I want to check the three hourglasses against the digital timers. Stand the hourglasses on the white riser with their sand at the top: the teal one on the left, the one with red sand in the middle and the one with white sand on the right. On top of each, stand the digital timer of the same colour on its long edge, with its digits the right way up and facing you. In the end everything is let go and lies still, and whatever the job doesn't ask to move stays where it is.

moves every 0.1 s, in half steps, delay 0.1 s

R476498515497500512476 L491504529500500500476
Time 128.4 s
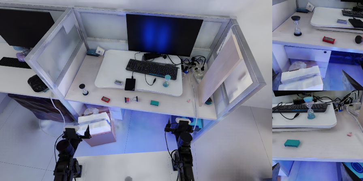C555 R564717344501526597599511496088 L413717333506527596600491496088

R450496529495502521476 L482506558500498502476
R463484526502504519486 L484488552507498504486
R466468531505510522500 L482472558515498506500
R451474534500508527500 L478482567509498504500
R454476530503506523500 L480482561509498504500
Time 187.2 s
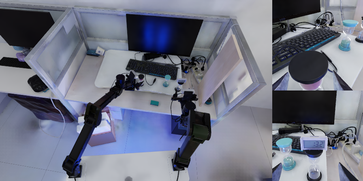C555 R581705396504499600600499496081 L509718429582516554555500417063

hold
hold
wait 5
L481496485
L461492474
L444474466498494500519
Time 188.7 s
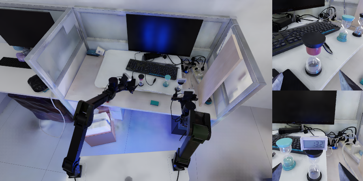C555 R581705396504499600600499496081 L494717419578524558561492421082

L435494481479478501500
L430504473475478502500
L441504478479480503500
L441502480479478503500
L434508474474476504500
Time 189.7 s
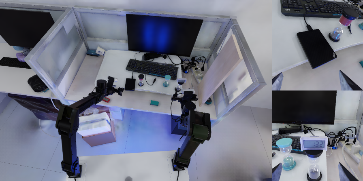C555 R581705396504499600600499496081 L467719408555551566583472452082

L433522472464470506500
L435524472464470506500
L440522476466470504500
L441520478466468504500
L447520479466468504500
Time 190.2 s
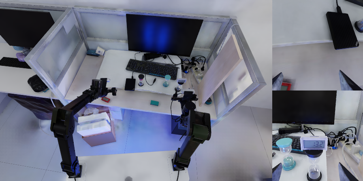C555 R581705396504499600600499496081 L452724403538570560592466481082

L452520478466470506500
L456526479464470506500
L457534480462470505500
L461534481462470505500
L465532482464470506500
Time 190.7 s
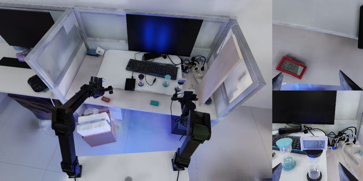C555 R581705396504499600600499496081 L443727400523585547594468512082

L477524484474480504500
L481522483476480505500
L484520488474480506500
L484520488476482507500
L487522485472480506500
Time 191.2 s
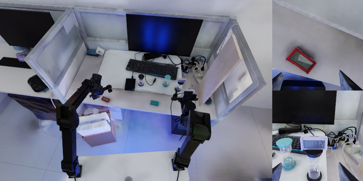C555 R581705396504499600600499496081 L439731399515593534591474531082

L489520485470476505500
L489518485474480506500
L490518481472480506500
L493516486470476507500
L493514484473444500500
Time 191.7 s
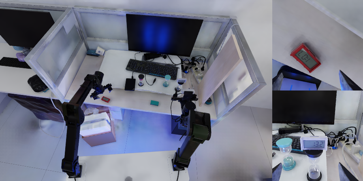C555 R581705396504499600600499496081 L438734399509598519586483548082

L491512477479412493500
L493504484488394491500
L496502491490390489500
L495496495492388490500
L495494495494388490500
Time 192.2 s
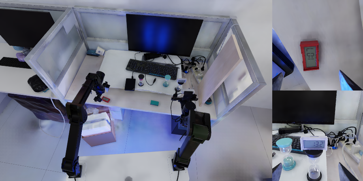C555 R581705396504499600600499496081 L437736398506599510532489594082

L495494495494388490500
L495494495492386490500
L495496495492386490500
L496498493492386490500
L494500492492388490500
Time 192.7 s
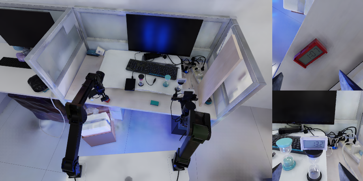C555 R581705396504499600600499496081 L437736398506599510448494585082

L496496493492388490500
L496494493495428495500
L496494493497466497500
L496496493498490501500
L498496491
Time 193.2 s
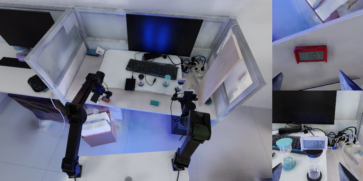C555 R581705396504499600600499496081 L437736399506599511410500544082

L498496491
L496496491
L497498493
L499500496
hold
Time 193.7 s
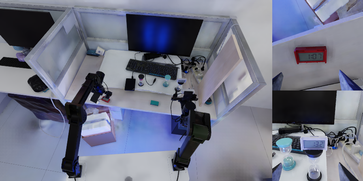C555 R581705396504499600600499496081 L437735398505599510409500542082

hold
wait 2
L503516503
L505530505
L506540508500500498500
L504544507
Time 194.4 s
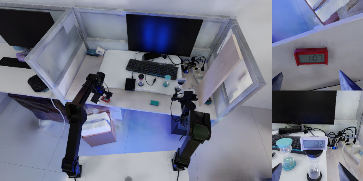C555 R581705396504499600600499496081 L437737398505599510409500542082

L503532505
L503528503
L505526503
L505528503
L503526503
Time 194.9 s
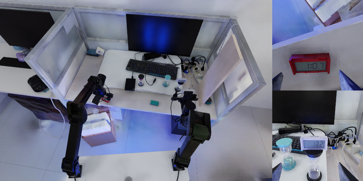C555 R581705396504499600600499496081 L438743399505599511409500542082

L504526501
L504526501
L503524503
L502520500
L502514500
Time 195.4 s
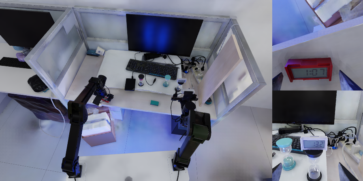C555 R581705396504499600600499496081 L438747399505599511409500542082

L502510500
L502508500
L502508500
L502508500
L502508500500500498466
L502504500500500498466
L502502499500500500479
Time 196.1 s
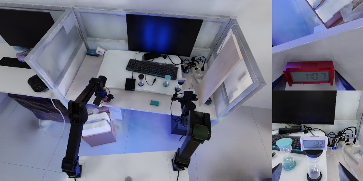C555 R581705396504499600600499496081 L438748399505599510409501542066

L500500500500500500487
L498500500500500500487
L500500500500500500487
L500480498502504500490
L499462496502506500490
L505444495509520504490
L514436495517532508490
L523438497520540511490
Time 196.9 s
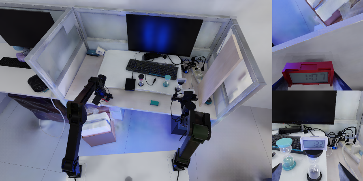C555 R581705396504499600600499496081 L439743398505599512412499548062

L531442501522542511490
L532446503522542511490
L534448506522540511490
L537450509523540514490
L539452509523540516490
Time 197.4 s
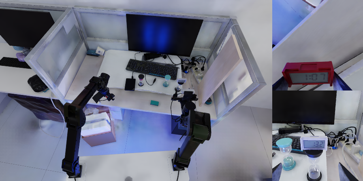C555 R581705396504499600600499496081 L446732397505597524430486570062

L540454512523540516490
L538454513523538518490
L538456515523538518490
L537456517525538518490
L540454522526538519490
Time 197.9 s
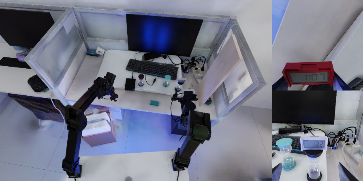C555 R581705396504499600600499496081 L457723399504592538459466585062

L538456523526536520490
L538458523526536520490
L537458525526536522490
L539458526528536523490
L539460528528534523490
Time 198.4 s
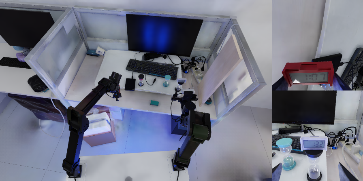C555 R581705396504499600600499496081 L467715402505585552491449585062

L537466527525534524490
L536466529527532525490
L536470529527532527490
L538472529527530527490
L536470529529530527490
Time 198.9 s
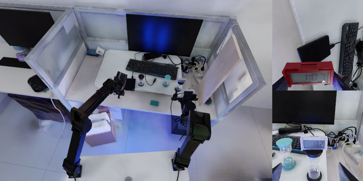C555 R581705396504499600600499496081 L476710406507577563519437575062

L534472529528530529490
L534472531528528529490
L532474530528526529490
L532472530530526530490
L532470530530526530490
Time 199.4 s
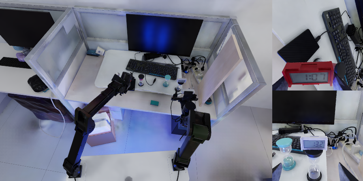C555 R581705396504499600600499496081 L485706411510565575551432553062

L532472530530524532490
L530474530532522532490
L531472528532522532490
L531472528532520532490
L529478527531518534490
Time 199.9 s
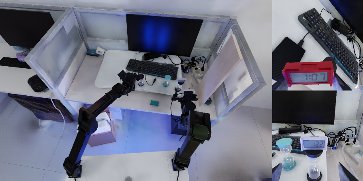C555 R581705396504499600600499496081 L493703416512552584574439527062

L527474527533518534490
L527472527533516532490
L525474526533516532490
L523480524531514534490
L521478523533512534490
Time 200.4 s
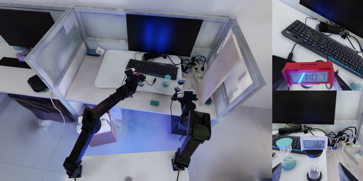C555 R581705396504499600600499496081 L499701420514539591589455505062

L522478522533510534490
L522476522535510535490
L518476519535508535490
L516476518535506535490
L515482516527502525490
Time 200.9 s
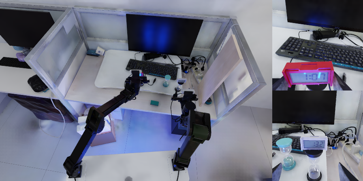C555 R581705396504499600600499496081 L504701425516523596598482488062

L511488513519502515490
L508488510514500509490
L507486512513500505490
L509488512513500505490
L510492511511500507490
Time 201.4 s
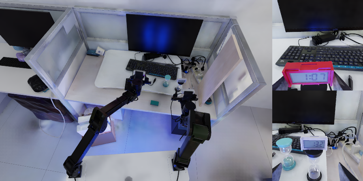C555 R581705396504499600600499496081 L507702428517514598599498483062

L505490505509498504490
L501484502508498500490
L500480502507498497490
L498482501507498497490
L498484501505498497490
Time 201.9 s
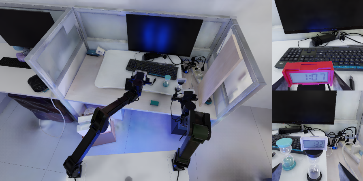C555 R581705396504499600600499496081 L509703428517512598599502483062

L498484501
L500488502
L500490502
L500494500
hold
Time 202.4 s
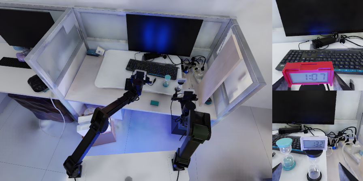C555 R581705396504499600600499496081 L508701429516510598599501484062

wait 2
L500510498498502501490
L501518496
L503516497496502501490
L502506499
L502508499
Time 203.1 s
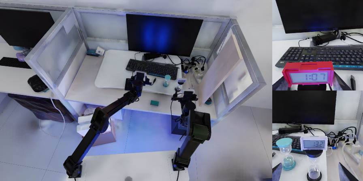C555 R581705396504499600600499496081 L508704428516512598599502484062

L502510499
L502512499
L502514499
L502512499
L504508499
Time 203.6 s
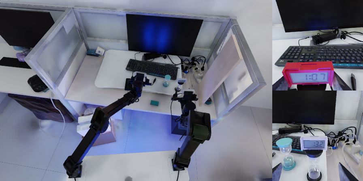C555 R581705396504499600600499496081 L508706428516512598599502484062

L504504499
L504502501
L502502500
hold
L502502500499500498521
L500504500499500498521
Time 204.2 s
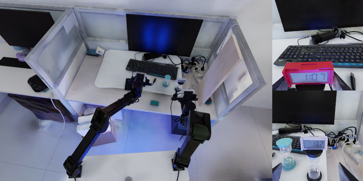C555 R581705396504499600600499496081 L509707428516512598599502483062

L500502500498500500515
hold
hold
hold
hold
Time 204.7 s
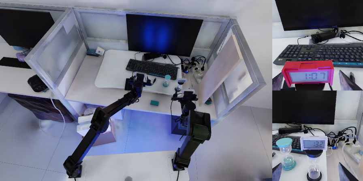C555 R581705396504499600600499496081 L509707428516513598599501483081

hold
R477504509495504503482 L495496476
R455508518491508504482 L492492453
R444510522489512504490 L489478434501500488483
R448510521489516504500 L486466427501498478483
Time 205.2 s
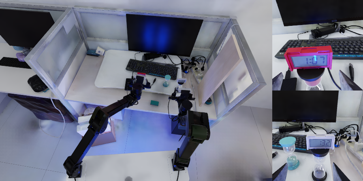C555 R577706398506502600600500494064 L508710424517516597598503483081

R473506512491512502500 L486472456503496480490
R475504511493510503500 L479486458498496475500
R468504513491512502500 L470500444493496468500
R471502512493510503500 L474496455494496472500
R473508510491510502500 L476492453496498466500
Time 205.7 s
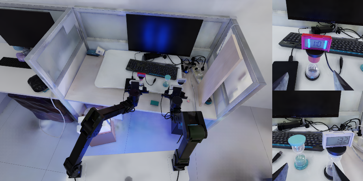C555 R567707401514509599599501486064 L504709410518517597598486484065

R468508513491512504500 L468502443493498461500
R461510516489514504500 L465506438490498455500
R465512517487516503500 L469502441491498453500
R474514516487516503500 L470504446489498452500
R476514515487514503500 L471506448489498452500
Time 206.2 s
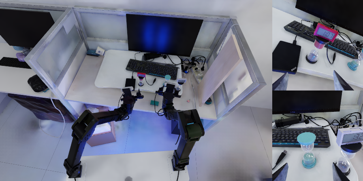C555 R558709405523517596597501476064 L496711396522519596589455489065

R482514516486514505500 L472508452489498452500
R484512517486516505500 L476508455489498452500
R491512514485516503500 L476508462489498452500
R495512513485516503500 L478508464489498452500
R501510515487514503500 L479508468489498452500
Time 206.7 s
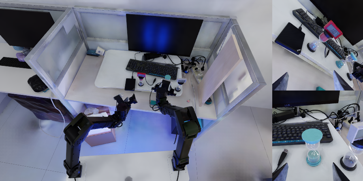C555 R554711410533527591594501466064 L489714385527521594567426497065

R503510513489512504500 L480506473490498456500
R504508507493508503500 L488502483495498470500
R501504502496506501500 L489502487494498472500
L489504487493498470500
L486506489492500471500
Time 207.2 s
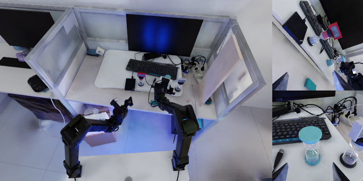C555 R554713412537533587592500460064 L487716379531520593546412504065

L489506495491500467500
L490508500490498463500
L494506499492498471500
L499508504493498478500
L502508509494500480500
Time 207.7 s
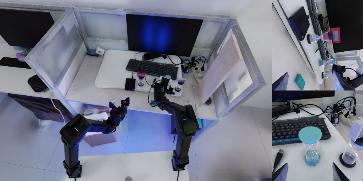C555 R554712412538533586591500459064 L485717378535519592522403511065

L500506508497500487500
L499502504499500494500
hold
hold
hold
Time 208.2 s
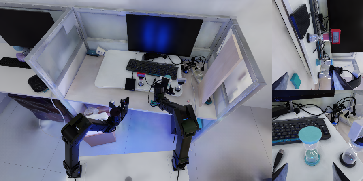C555 R554712412538533586591500459064 L486718379537518591515402513065

hold
hold
hold
R505506515
R511512533
R513516540
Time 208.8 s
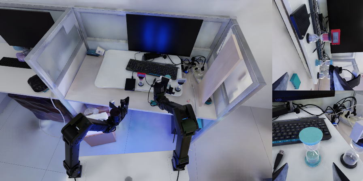C555 R554713414539533586591500459064 L485718380536518591514402513065

R513512540
R512508536
R509506533
R505502522
R506502518
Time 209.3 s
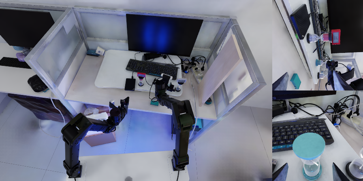C555 R558716421539534586591500458064 L485718380536518591514402513065

R506502518
R506504518
R506502518
R504500517
R505502515
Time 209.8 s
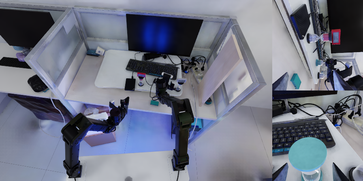C555 R559718425539534586591501458064 L485718379536518591515402513065

R505502514
R504500511
R501498506
R499500504500496498460
R500500502500496498460
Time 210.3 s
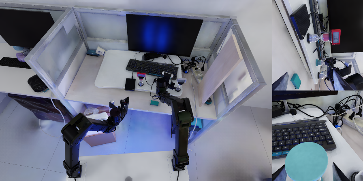C555 R560718427539533586591501458057 L485718379536518591515402513065

R500498502502498500470
R500500502502498500486
R500500500500498500485
R500500500500500500485
hold
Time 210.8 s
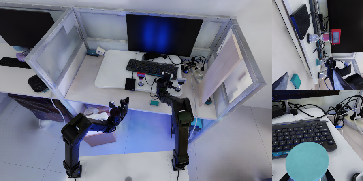C555 R560718427538533586591500459035 L485718379536518591515402513065

hold
R492490482
R484480463
R474472445503500507490
R471464438505500515490
R482470453505500515490
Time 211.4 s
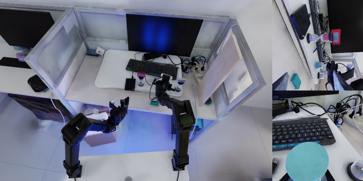C555 R557716420536534587592502461035 L485718379536518591515402513065

R478484452505500522490
R468496443505500530490
R463494448506498528490
R460494452507498530490
R455500448508498535490
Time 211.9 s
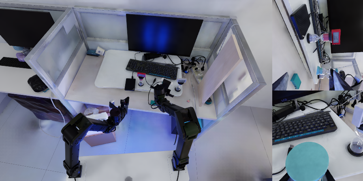C555 R551713409530537588591518462035 L485718379536518591515402513065

R460500460507498530490
R452500466509498533490
R445502464510500537490
R455500475508500529490
R455500481507500530490
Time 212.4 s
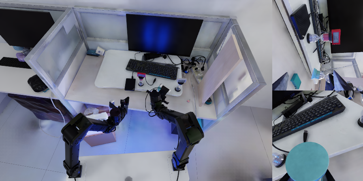C555 R539715398518539590584542465035 L485718379536518591515402513065

R447502481510500537490
R432506484510498545490
R432506490509498547490
R435510495510498545490
R436510500508498545490
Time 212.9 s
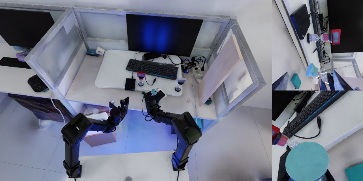C555 R527717394507538592570564469035 L485718379536518591515402513065

R442506503510496545490
R445502506509496547490
R447500508509496547490
R449502507509498547490
R454498506509498547490
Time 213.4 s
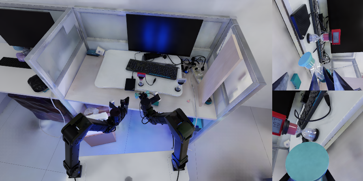C555 R513721395492532594542587475035 L485718379536518591515402513065

R457494506510496545490
R472490506509498531490
R475492502507498530490
R475492502509498533490
R477494501508496529490
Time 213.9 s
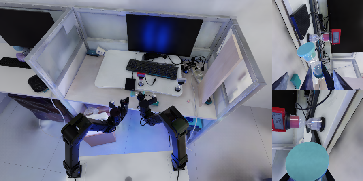C555 R506722396483523596517597480035 L485718379536518591515402513065

R480494499507496530490
R482494500507496532490
R482496498505496530490
R482494496506496526490
R481494493505498524490
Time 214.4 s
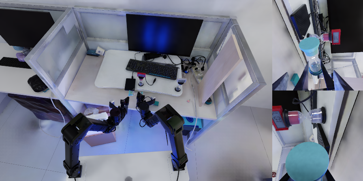C555 R502722396478515596498599484035 L485718379536518591515402513065

R483496494504498517490
R490494498502498511490
R498494501
R498494501
R498496500
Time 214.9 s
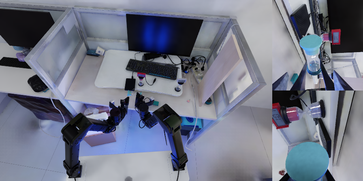C555 R500722395475511596487598485035 L485718379536518591515402513065

R498494500
R498494500
R498496500
R498496500
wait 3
L504502517500504500500
L510506535498506500500
L515508542498508500500
